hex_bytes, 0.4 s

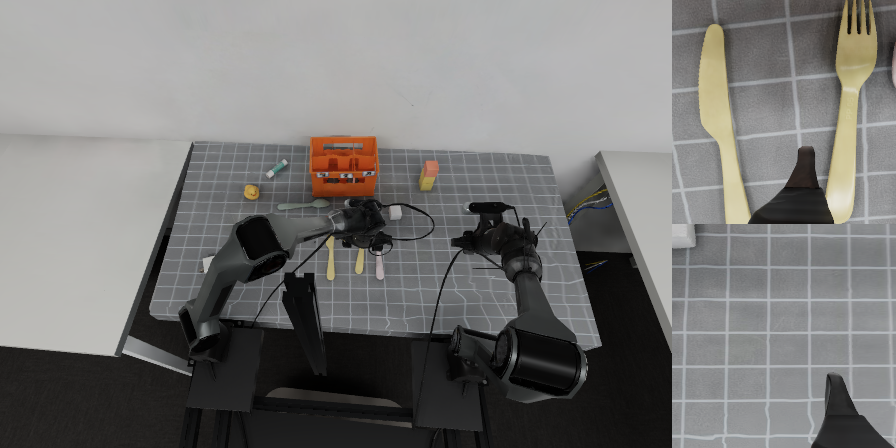R 345 802 395, 2 91 42, 100 -1 -2, 34. L 77 891 431, 3 99 16, 99 -1 -13, 52. Camera 941, 0 87 49, 100 -1 0

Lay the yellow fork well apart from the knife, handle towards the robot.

800800800800800800AAB7F18048B98008008007AC
